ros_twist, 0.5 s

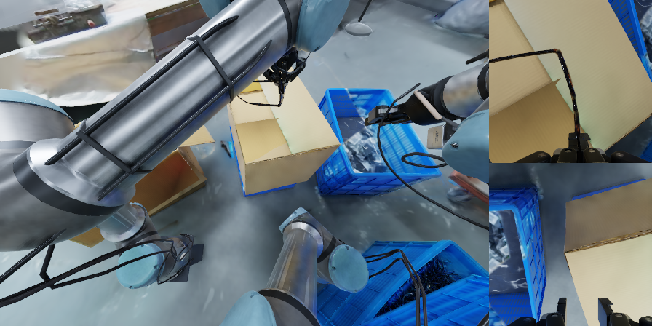R 371 -368 778, 47 -1 -88, 3 100 1, 34. L 497 -115 786, 0 -23 -97, -29 -93 22, 4. Camera 69 -3 1108, 45 1 -89, 1 -100 0

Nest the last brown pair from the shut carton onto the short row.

right_twist: {linear: {x: 0.000, y: 0.000, z: 0.000}, angular: {x: 0.00, y: 0.00, z: 0.00}}
right_gripper: {position: 0.034}
left_twist: {linear: {x: 0.001, y: -0.002, z: -0.002}, angular: {x: 0.00, y: 0.00, z: 0.00}}
left_gripper: {position: 0.000}
